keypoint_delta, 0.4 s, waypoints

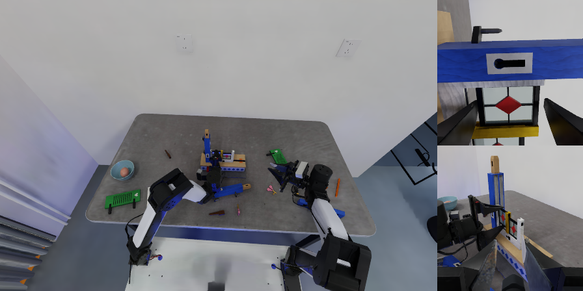R 233 648 417, -80 13 58, 59 4 81, 24. L -1 757 556, 4 0 100, 0 -100 0, 63. Camera 890, 1 77 64, 100 -1 0

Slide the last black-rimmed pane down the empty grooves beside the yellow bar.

R514507506511505520518507514 L493498486505493499500502501
